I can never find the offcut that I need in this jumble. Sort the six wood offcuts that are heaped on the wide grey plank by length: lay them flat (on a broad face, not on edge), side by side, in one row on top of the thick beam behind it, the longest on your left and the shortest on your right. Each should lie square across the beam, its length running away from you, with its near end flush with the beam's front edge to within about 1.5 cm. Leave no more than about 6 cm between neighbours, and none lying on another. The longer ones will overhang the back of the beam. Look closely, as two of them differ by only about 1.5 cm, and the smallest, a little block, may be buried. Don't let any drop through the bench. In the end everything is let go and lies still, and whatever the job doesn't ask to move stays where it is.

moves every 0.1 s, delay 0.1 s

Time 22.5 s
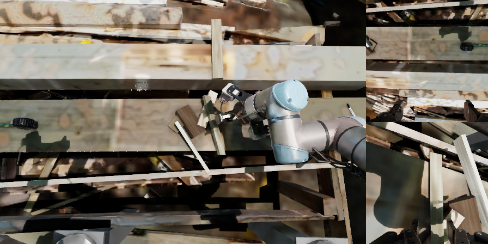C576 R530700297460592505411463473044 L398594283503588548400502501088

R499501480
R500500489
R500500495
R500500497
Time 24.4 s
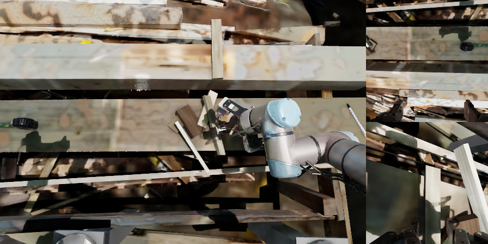C576 R526709293458591505412461472044 L398594283503588548400502501088

R496507500
R498504500
R498502500
R499501500499500500460
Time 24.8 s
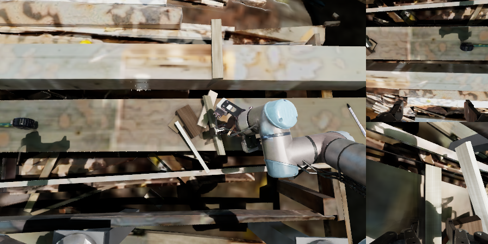C576 R525710293458591505412461472044 L398594283503588548400502501088

R499501500499500500460
R499501500499500500460
hold
R500501499500500500466
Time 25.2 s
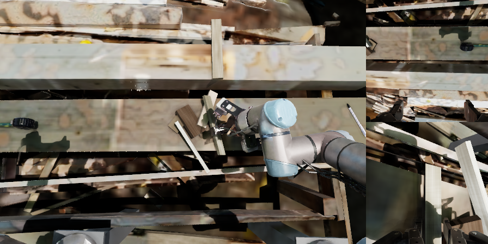C576 R525710293458591504412461472024 L398594283503588548400502501088

R500500499500500500476
R500500499500500500476
R500500499500500500476
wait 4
R500497499
R500493499
R500480499
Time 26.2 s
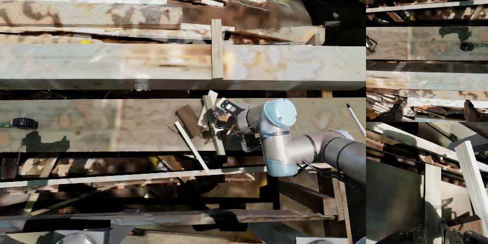C576 R525710293458591504412461473024 L398594283503588548400502501088

R500467500
R505452515499504493490
R509441529497509487490
R509451528497509487490
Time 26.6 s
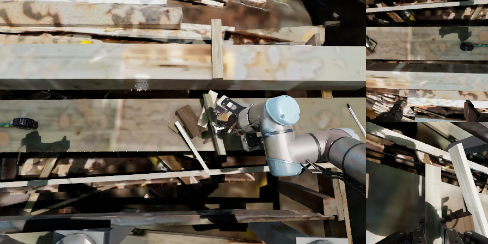C576 R525702294461592503411463474024 L398594283503588548400502501088

R507463522497507490490
R505477513499504494490
R503487507499502497490
R502493503
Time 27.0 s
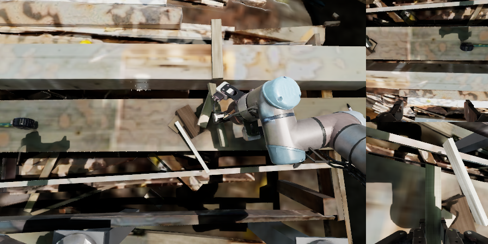C576 R527694299469595503407470480024 L398594283503588548400502501088

R501496502
R501497501
hold
hold
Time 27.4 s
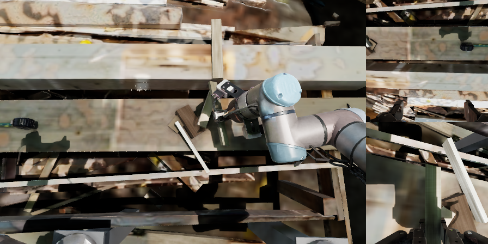C576 R527693300469595503406470481024 L398594283503588548400502501088

hold
hold
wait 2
R501502505
R503501519500502498490
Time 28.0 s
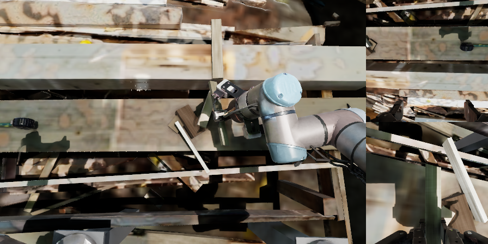C576 R527693300469595503406470481024 L398594283503588548400502501088

R506502541499503496490
R511502566498505493490
R517503588496507490490
R523504605495509488490
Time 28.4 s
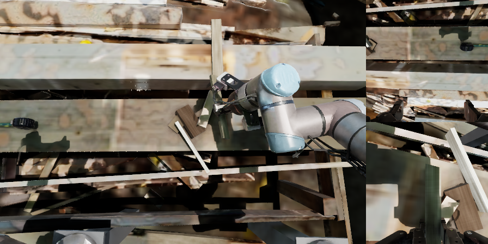C576 R529693311473596503405474483024 L398594283503588548400502501088

R528506616495510486490
R532508619495510485490
R534509616495510485490
R535510607495510486490
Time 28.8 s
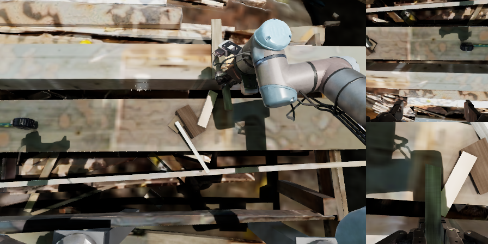C576 R537695342486599501401486493024 L398594283503588548400502501088

R534510593496509487490
R530509576496507489490
R523507555497505491490
R516505535498504494490
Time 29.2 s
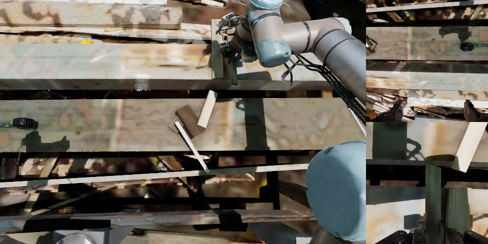C576 R544697361495600498400495499024 L398594283503588548400502501088

R509504520499502497490
R505503510
R503502505
R502502502
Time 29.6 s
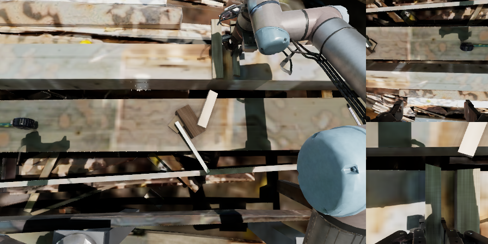C576 R545697365497600498400497501024 L398594283503588548400502501088

hold
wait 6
R499505500
R499511500500501499490
R499517500
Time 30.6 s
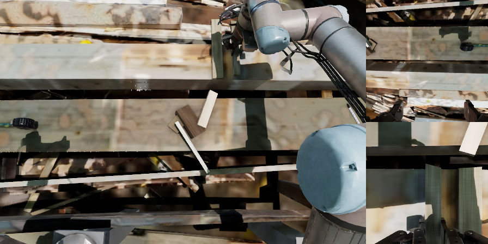C576 R546698365497600498400497501024 L398594283503588548400502501088

R499518500
R498517499
R498513499
R498509499
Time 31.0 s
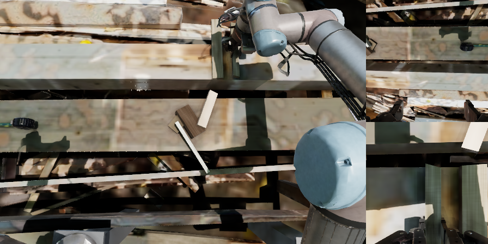C576 R546702365498600498400498502024 L398594283503588548400502501088

R498506499500500500514
R499503499500500500514
R499502499500500500514
R499501499500500500514
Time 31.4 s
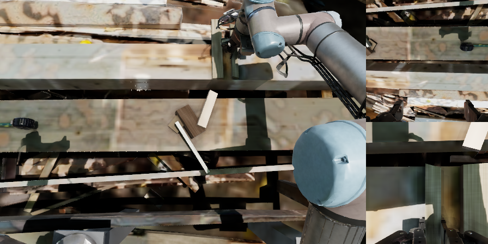C576 R545703365498600498400498502024 L398594283503588548400502501088

R500500500500500500513
hold
hold
hold
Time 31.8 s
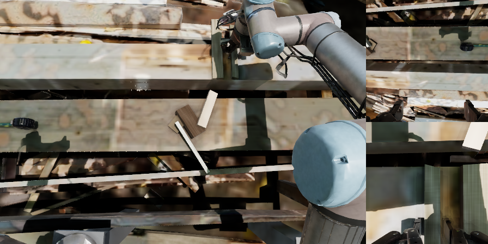C576 R545703365498600498400498502038 L398594283503588548400502501088

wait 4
R500488501
R500477501
R500470501500500500517
R500464501500500500517
R493455488499507505517
R486447476499513510517
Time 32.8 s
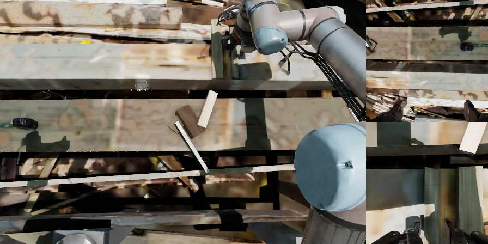C576 R545697365498600497400498502047 L398594283503588548400502501088

R486456476499513509508
R489468480499510507500
R493481487500506505500
R497490493500503503500
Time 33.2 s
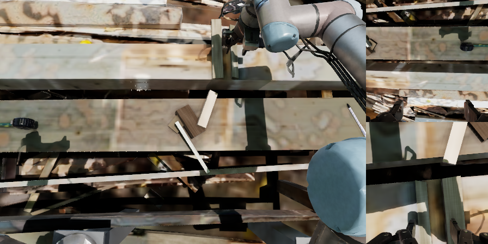C576 R542687360490599497401491512055 L398594283503588548400502501088

R498495497
R499497499
R500498500
hold
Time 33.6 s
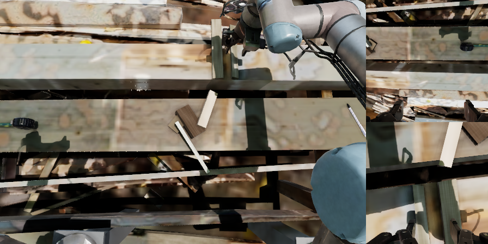C576 R542686359489599497401489513055 L398594283503588548400502501088

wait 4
R497502496500501500500
R490508485500503501500
R479516467500506504500
R467523446500510506500
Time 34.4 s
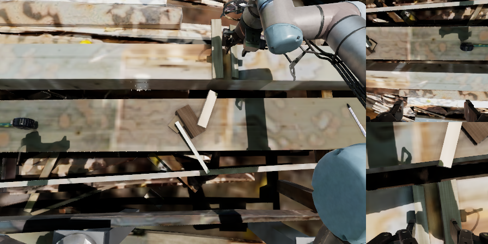C576 R541687357488599497402489515055 L398594283503588548400502501088

R458529426500513509500
R454532409500515511500
R454532398499515512500
R457529395498515512500
